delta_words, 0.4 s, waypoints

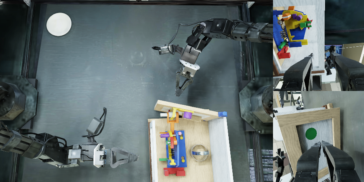R 136 748 147, -37 48 -79, 19 88 44, 0. L -5 701 -54, 100 -4 3, -4 -100 1, 31. Camera 857, 0 98 20, 100 0 0

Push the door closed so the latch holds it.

R left 5 down 1 near 11 tipnear 1 ccw 3 L right 0 tipaway 0 open 1
